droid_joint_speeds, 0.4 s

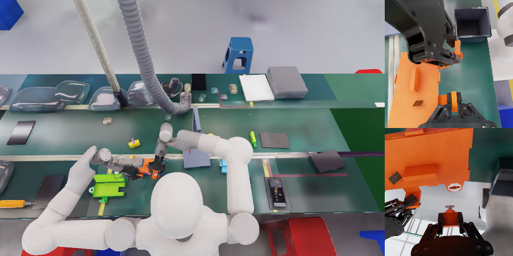R joints 105 2 -102 -71 -131 23 -79, 289 149 217, -49 29 -82, -15 -96 -24, 25. L joints -110 84 106 -115 -39 23 -79, 293 231 193, -6 -54 -84, -100 6 3, 8. Camera -97 -16 1244, 55 -3 -84, -4 -100 2

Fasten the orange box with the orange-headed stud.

[0.12, -0.11, -0.24, 0.16, 0.07, 0.34, 0.02, 0.99, 0.00, 0.00, 0.00, 0.00, 0.00, 0.00, 0.00, 1.00]
